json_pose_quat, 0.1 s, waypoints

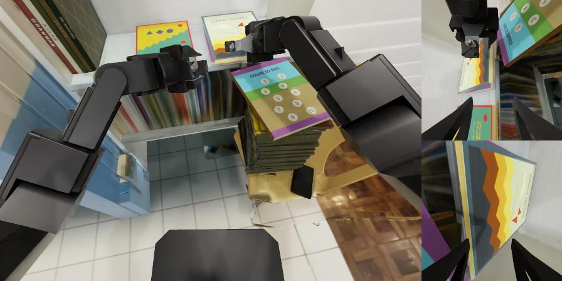R 776 -105 78, 76 18 -62, 61 13 78, 50. L 637 52 113, 65 -65 -39, -60 -12 -79, 50. Base. Camera 220 23 445, 50 0 -87, -1 -100 -1
{"right": {"position": [0.776, -0.105, 0.078], "rotation": [0.269, 0.564, 0.702, 0.342], "gripper": 0.050}, "left": {"position": [0.637, 0.052, 0.113], "rotation": [0.068, -0.510, 0.660, -0.547], "gripper": 0.050}, "base": [0.000, 0.000, 0.000]}

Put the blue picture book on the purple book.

{"right": {"position": [0.718, -0.115, 0.123], "rotation": [0.270, 0.565, 0.699, 0.344]}, "left": {"rotation": [0.069, -0.511, 0.661, -0.546]}}
